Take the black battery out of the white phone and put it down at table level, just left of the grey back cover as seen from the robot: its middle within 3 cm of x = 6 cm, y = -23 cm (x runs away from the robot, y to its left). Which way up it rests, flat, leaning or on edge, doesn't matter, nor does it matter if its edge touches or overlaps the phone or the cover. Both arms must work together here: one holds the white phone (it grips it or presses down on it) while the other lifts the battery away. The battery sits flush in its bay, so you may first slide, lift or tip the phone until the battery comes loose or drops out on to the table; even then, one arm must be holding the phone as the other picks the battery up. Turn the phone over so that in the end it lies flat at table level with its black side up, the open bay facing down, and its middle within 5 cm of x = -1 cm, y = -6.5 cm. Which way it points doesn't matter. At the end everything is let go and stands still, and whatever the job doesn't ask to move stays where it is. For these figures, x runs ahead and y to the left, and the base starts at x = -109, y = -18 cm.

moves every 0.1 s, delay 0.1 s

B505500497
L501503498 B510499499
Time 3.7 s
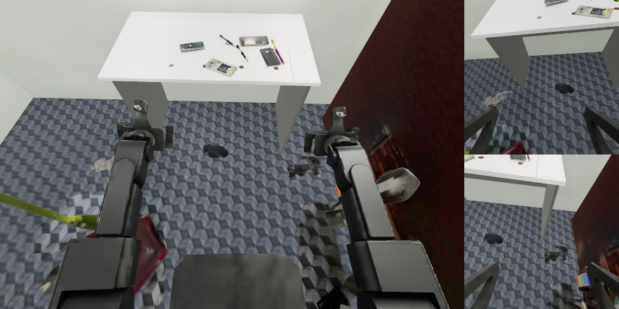C560 R568632350507555583599488499099e574605234 L434627352491554584599514502099e429605236

L502503498 B515498500
L501502499 B519498500
B520498500
B520497500
B520497500
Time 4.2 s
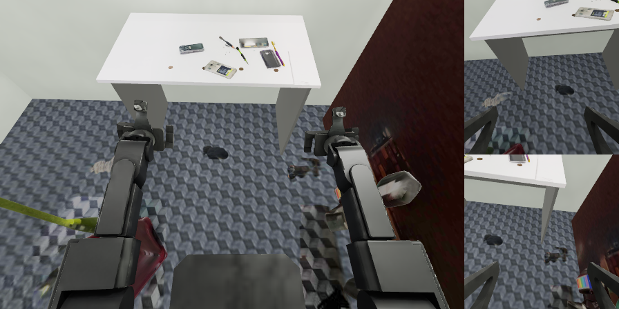C560 R573633349507555583599488499099e579607232 L439628351491554584599514502099e434606234

B520497500
B520497500
B520497500
B520497500
B520497500
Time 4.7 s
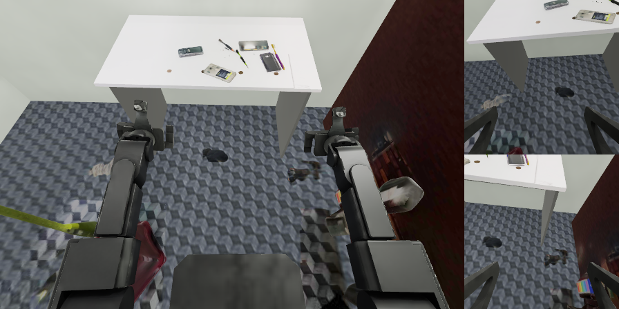C560 R569633350507555583599488500099e577606233 L435628351490554584599514503099e431606234

B520497500
B520497500
B520497500
B520497500
B520497500
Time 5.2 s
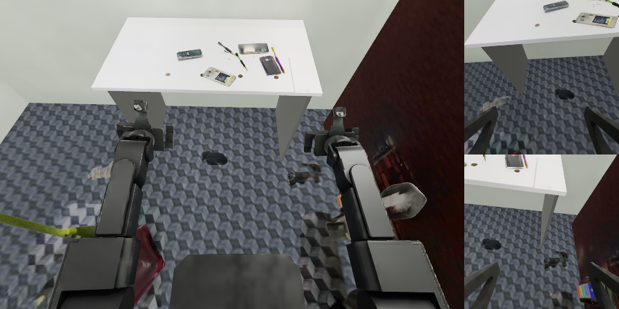C560 R572634347507555583599488499099e578607230 L438629349491554584599514502099e433607232

B521497500
B521497501
B521496501
B520496500
B520496500
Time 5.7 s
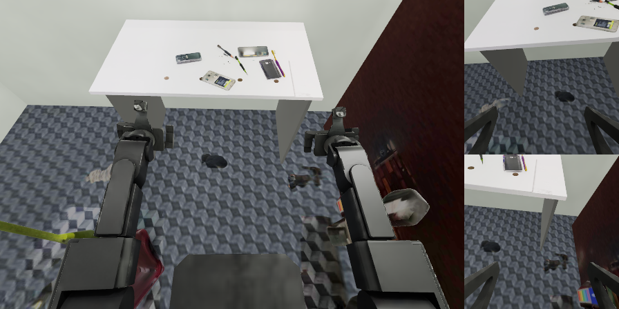C560 R571635352507555583599488500099e578609235 L437630353490554584599514503099e433609236

B520497500
B520497500
B520497500
B520497500
B520497500
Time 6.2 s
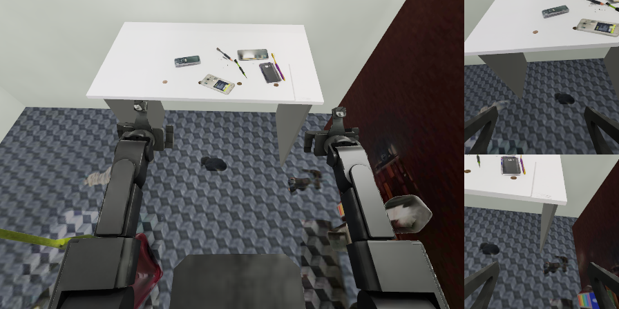C560 R574634352506555583599488500099e582607235 L440629353490554584599514503099e437607235

B520497500
B520497500
B520497500
B520497501
B520497500
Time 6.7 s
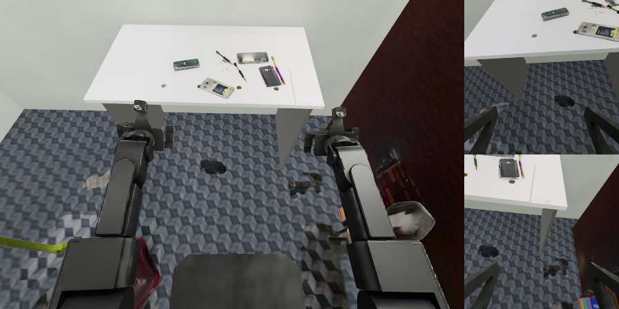C560 R573633350507555583599488499099e579606232 L439628352491554584599514502099e434606234

B520497500
B520497500
B520497500
B521497500
B521497501
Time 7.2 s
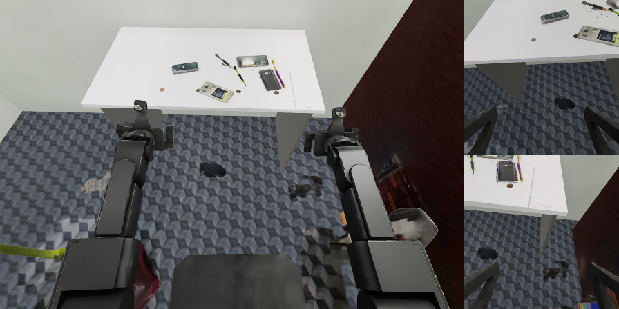C560 R573631349506555583599488500099e581605232 L439626350490554584599514503099e436604232

B521497500
B520497500
B520497500
B520496500
B520496500
